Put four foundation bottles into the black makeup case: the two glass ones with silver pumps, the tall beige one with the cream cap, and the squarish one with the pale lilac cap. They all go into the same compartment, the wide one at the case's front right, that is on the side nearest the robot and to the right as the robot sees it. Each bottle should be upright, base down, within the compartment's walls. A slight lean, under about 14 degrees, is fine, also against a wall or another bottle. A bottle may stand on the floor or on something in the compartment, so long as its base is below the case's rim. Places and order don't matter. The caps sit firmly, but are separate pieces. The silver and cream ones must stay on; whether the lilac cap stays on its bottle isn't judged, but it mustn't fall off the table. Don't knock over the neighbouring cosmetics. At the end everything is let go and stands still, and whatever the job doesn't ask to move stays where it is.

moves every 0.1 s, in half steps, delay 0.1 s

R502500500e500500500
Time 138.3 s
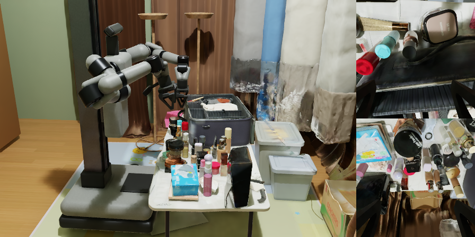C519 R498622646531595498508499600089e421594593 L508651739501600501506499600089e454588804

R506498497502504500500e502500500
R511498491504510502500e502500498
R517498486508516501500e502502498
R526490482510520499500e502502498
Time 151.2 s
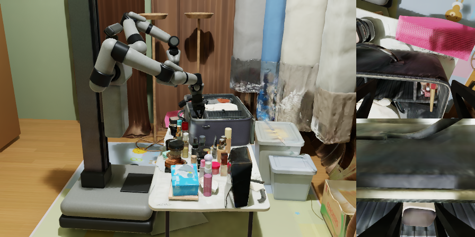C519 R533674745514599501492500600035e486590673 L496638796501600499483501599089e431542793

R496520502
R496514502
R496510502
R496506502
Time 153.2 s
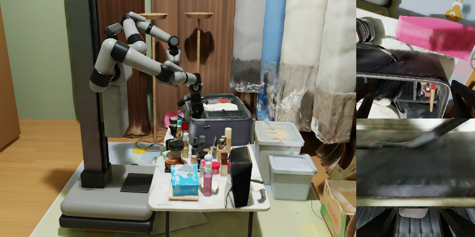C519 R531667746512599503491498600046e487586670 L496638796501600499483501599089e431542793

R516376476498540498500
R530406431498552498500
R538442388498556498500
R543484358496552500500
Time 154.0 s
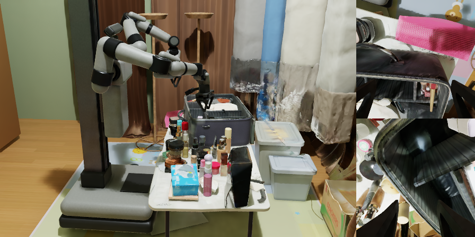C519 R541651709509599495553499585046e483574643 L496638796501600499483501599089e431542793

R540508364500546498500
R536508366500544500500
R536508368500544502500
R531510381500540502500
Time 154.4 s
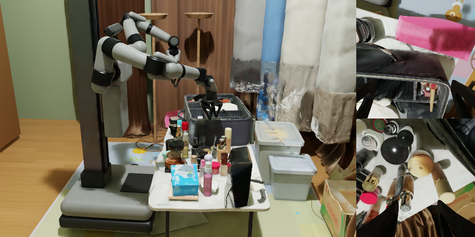C519 R549653683507599492576499565046e478573632 L496638796501600499483501599089e431542793

R528510391500538500500
R523508416500530500500
R520504430502524500500e492514479
R516502450502518500500e494512482
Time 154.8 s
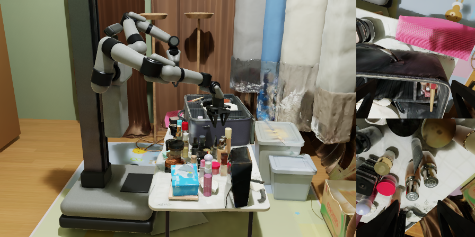C519 R553655667506599491587499549046e476574628 L496638796501600499483501599089e431542793

R510504457498514500500
R504502478498508502500
R501498490
R502496496
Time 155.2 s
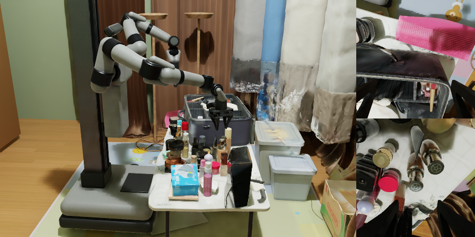C519 R555656661505600492590499543046e476576626 L496638796501600499483501599089e431542793

R500496496
R500496496
R500496496
R500496498
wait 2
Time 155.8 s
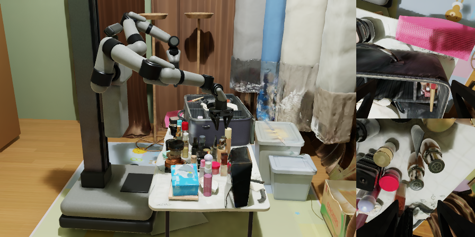C519 R555656661505600491591499542046e476576626 L496638796501600499483501599089e431542793

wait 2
R502504498500520498500
R502508498500538498500
R501528506500534500500
R497550514500524502500
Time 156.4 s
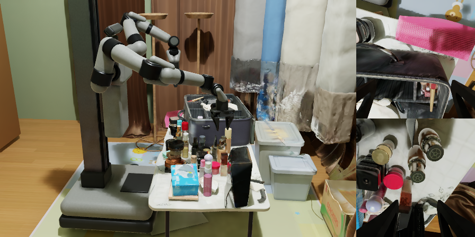C519 R556656658504599489597499525046e476576626 L496638796501600499483501599089e431542793

R495568510502512502500
R496570502
R498560498
R498550504
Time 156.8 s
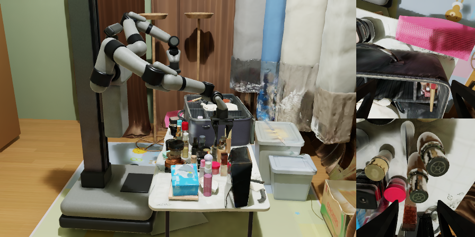C519 R555669657502599490599500515046e478583628 L496638796501600499483501599089e431542793

R501536508
R501528508
R501516508
R501508508
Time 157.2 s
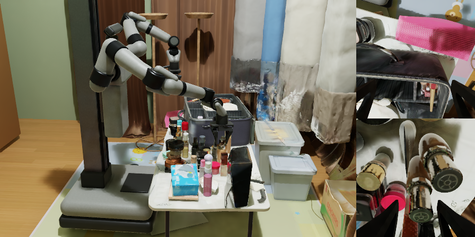C519 R555674657502599490599500516046e479586629 L496638796501600499483501599089e431542793

R503502508
R503502508
R503504508
R501502506
hold
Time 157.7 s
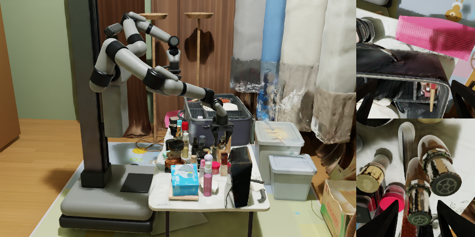C519 R556674658502599490599499517046e479586629 L496638796501600499483501599089e431542793

hold
hold
R498504502500500500494
R499506506500500500494
R498504504500500502488
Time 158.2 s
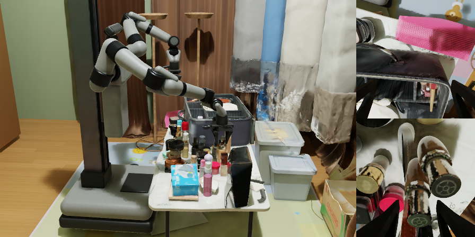C519 R555674658503599490599499517040e479587630 L496638796501600499483501599089e431542793

R500500504500500500488
R500498500498500500488
R500498500498500500488
R500480498500500500488
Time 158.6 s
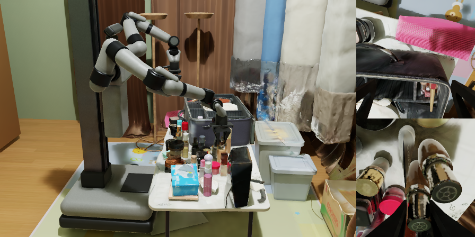C519 R555675659503599490598499517024e479586630 L496638796501600499483501599089e431542793

R502460496500500500488
R501428494500500500494
R507400487498502498494
R509374489498496496494
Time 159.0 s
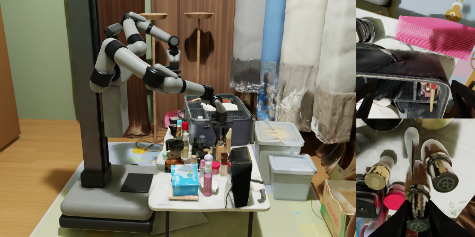C519 R554665659501600490598501518024e477581628 L496638796501600499483501599089e431542793

R507360491500488498504
R506354499500466498500
R504358504500448496500
R492386527500440498500
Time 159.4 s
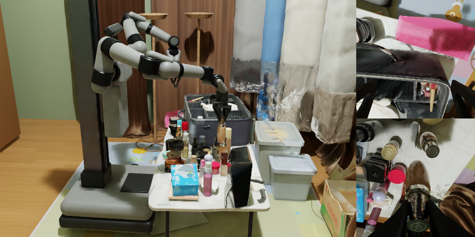C519 R555639661504600492591500541024e473569625 L496638796501600499483501599089e431542793

R486410545498440498500
R473448579498438498500
R467470603498438498500
R463488624500438498500
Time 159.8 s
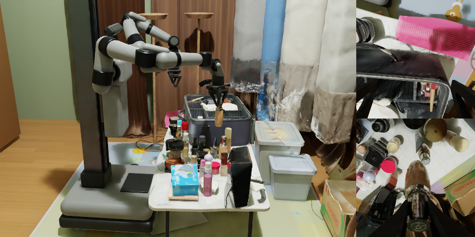C519 R550628674507600494565500576024e472563626 L496638796501600499483501599089e431542793

R461492630500440498500e524490546
R461496630500440498500e527490554
R461496630500440498500
R466496615500448498500
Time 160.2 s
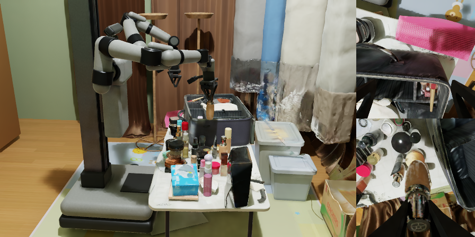C519 R541629699509600496527501596024e477564635 L496638796501600499483501599089e431542793

R471496605502454498500
R475500585500462500500
R478504570500468500500
R485502552500476500500e508494539
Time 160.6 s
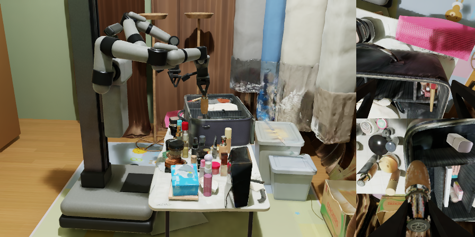C519 R535629717511599500499500600024e482565644 L496638796501600499483501599089e431542793

R489498537500484500500e503488534
R498494518500492498500
R501490510
R502492504
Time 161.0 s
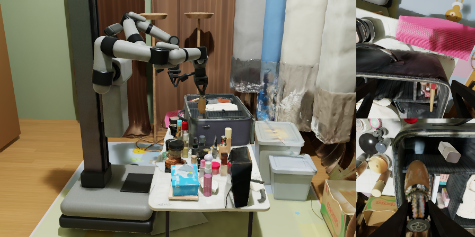C519 R534630721510600500492501600024e483565649 L496638796501600499483501599089e431542793

R502492502
R502492502
R504492502
R504494500
R502496500
hold
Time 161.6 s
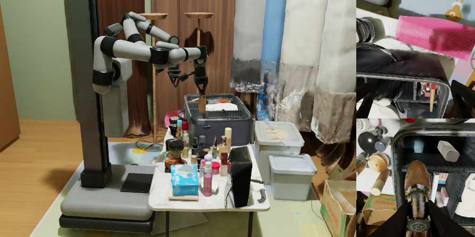C519 R534629721510599500491500600024e483565649 L496638796501600499483501599089e431542793

hold
R500520502
R500542502502502502500
R496572500
R496594500
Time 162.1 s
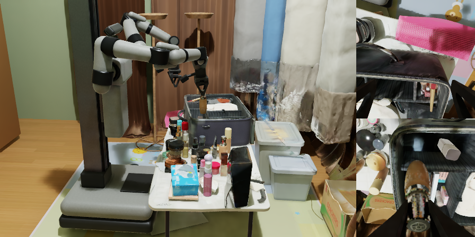C519 R535635722512599501491500600024e483568649 L496638796501600499483501599089e431542793

R496598500
R494592505
R494584505
R494580505
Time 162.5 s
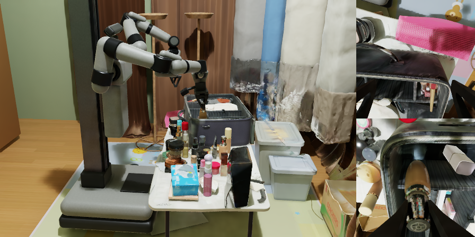C519 R535653721511599501492500600024e485576650 L496638796501600499483501599089e431542793

R494572503
R492566503
R492558505
R494552505
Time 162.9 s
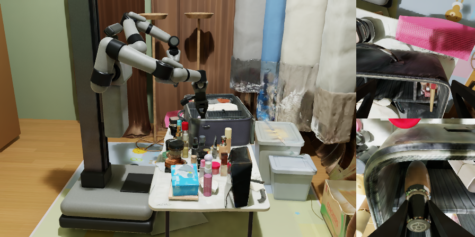C519 R535665721511599501492500600024e486583651 L496638796501600499483501599089e431542793

R494542505
R492536503
R494528503
R494524503
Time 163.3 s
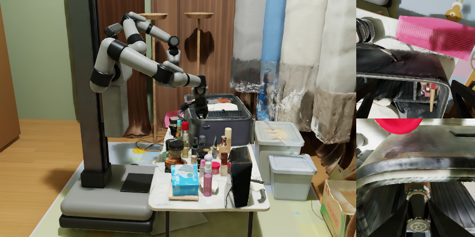C519 R535671721511599501492500600024e486586652 L496638796501600499483501599089e431542793

R494516505
R494510505
R494506503
R496506500
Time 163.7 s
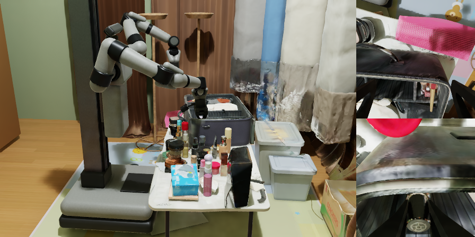C519 R535672721510599501492500600024e486587653 L496638796501600499483501599089e431542793

R496506500
R496508500
R496506500
R496504502
hold
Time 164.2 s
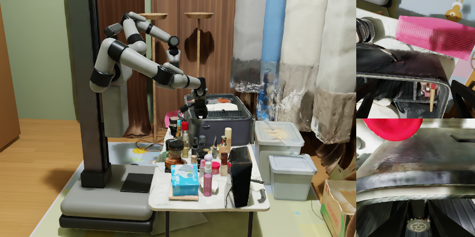C519 R535673721510599501492500600024e486588653 L496638796501600499483501599089e431542793

hold
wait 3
R500498500500500500514
R500498500500500500512
R500486498500500500507
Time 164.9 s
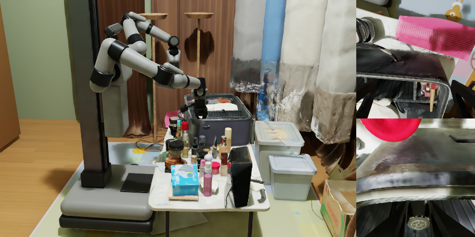C519 R534673722510599501492500600035e486587653 L496638796501600499483501599089e431542793

R502474498
R502450498
R507428491
R512404481498504496500
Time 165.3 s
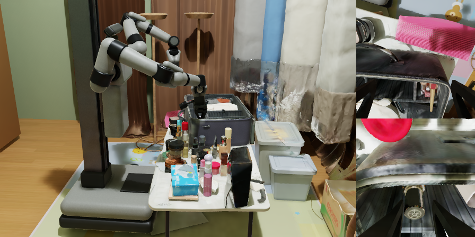C519 R534665723509600503493498600035e486583651 L496638796501600499483501599089e431542793

R514392473498506496500
R532420431497510494500
R547456393497512494500
R552498369496512496500
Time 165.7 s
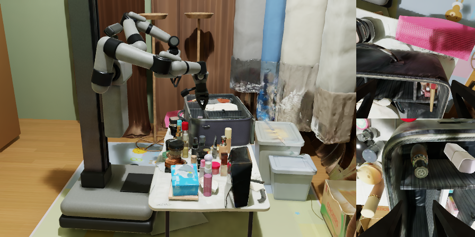C519 R538649713512599502497499600035e484575645 L496638796501600499483501599089e431542793

R553516371498512496500
R550520381500510496500
R544524384500508498500
R539522394500508500500
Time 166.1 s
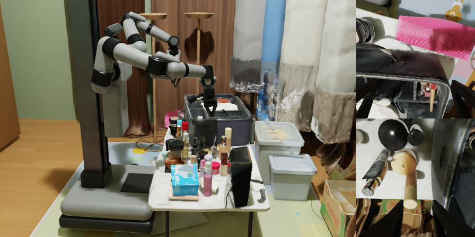C519 R547652693515599500503500600035e481574637 L496638796501600499483501599089e431542793

R534520407500508500500
R526516427
R521514438500504500500
R514510455
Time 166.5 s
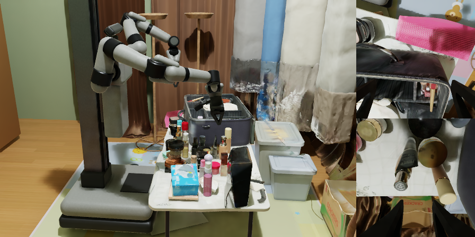C519 R555655675515599499507500600035e480576633 L496638796501600499483501599089e431542793

R511508463500504500500
R504506480
R499504490
R497500494
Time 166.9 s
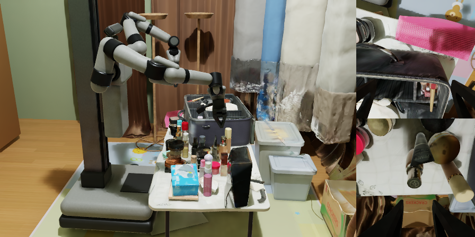C519 R556656671516599499509500600035e480577632 L496638796501600499483501599089e431542793

R499500494
R499500492
R498500496
R500500496
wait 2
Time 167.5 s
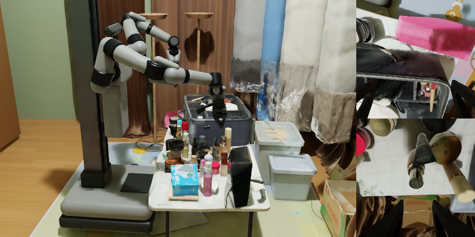C519 R556656670516599499509500600035e480577632 L496638796501600499483501599089e431542793

hold
R502524498500500500512
R506548497500498500512
R506568495500500500507
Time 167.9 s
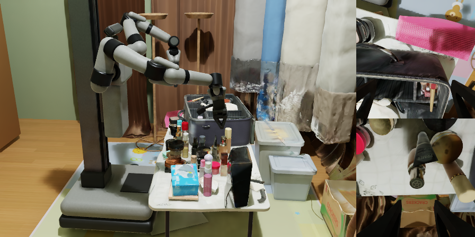C519 R557658669516599499509500600042e480579632 L496638796501600499483501599089e431542793

R503570508
R507556509
R509544507
R507530507
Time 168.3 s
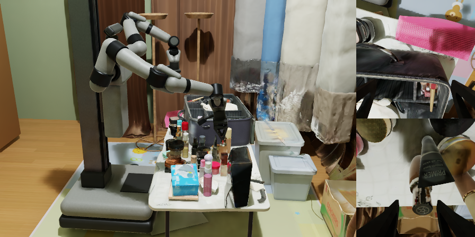C519 R558671668516599499509500600045e482586635 L496638796501600499483501599089e431542793

R503522508
R503510506
R502504504
R502500504
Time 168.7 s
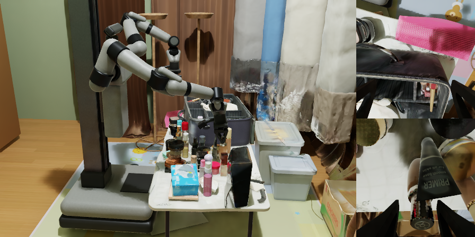C519 R558675668516599499509500600045e483588636 L496638796501600499483501599089e431542793

hold
hold
hold
hold
hold
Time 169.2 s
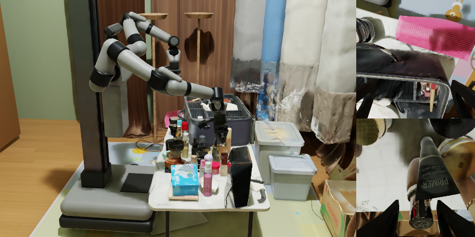C519 R558675669516599499509500600045e483588637 L496638796501600499483501599089e431542793

hold
hold
R502500500498500500494
R504502502498500500494
R502500502500500500488
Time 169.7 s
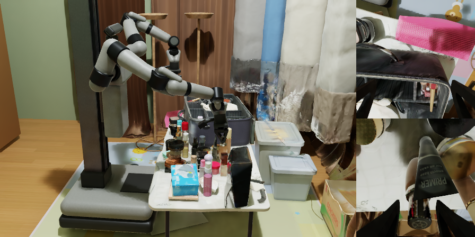C519 R559675669516599499509500600042e483588637 L496638796501600499483501599089e431542793

R502498500500500500488
R500498498500500502488
R500498498500500500488
R502482498500498500488
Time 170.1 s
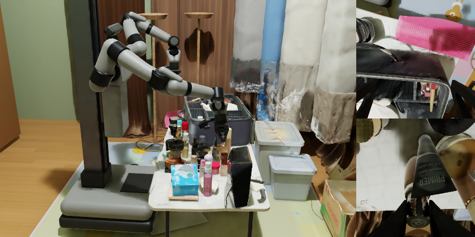C519 R559675669516599499509499600024e483588638 L496638796501600499483501599089e431542793

R504464498500500500488
R506432495500500500494
R513402491498500498494
R513376491496498496494
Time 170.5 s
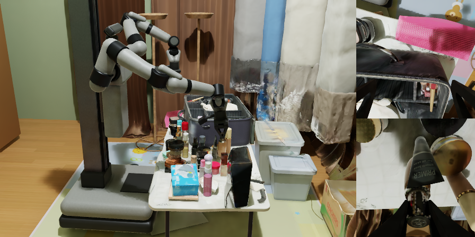C519 R559666670514599500509498600024e483583637 L496638796501600499483501599089e431542793

R509364493498498496504
R504356498498496496500
R502356500498494496500
R487376535498492496500
